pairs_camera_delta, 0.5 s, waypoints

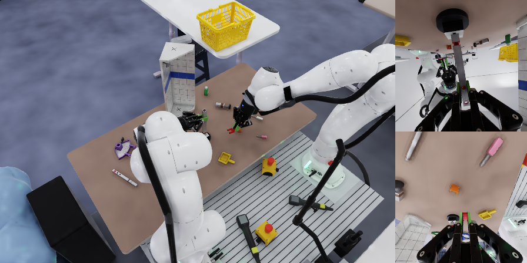R 193 -21 1411, -31 71 63, 44 70 -56, 15. L 30 -67 1352, 85 -28 45, -51 -67 55, 19. Camera 1171, 0 -63 -78

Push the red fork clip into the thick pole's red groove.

R: position x=-55 y=-18 z=+31 rotation rx=-0.4 ry=-0.6 rz=-0.8 grip=-15 | L: position x=+0 y=+0 z=+0 grip=-19
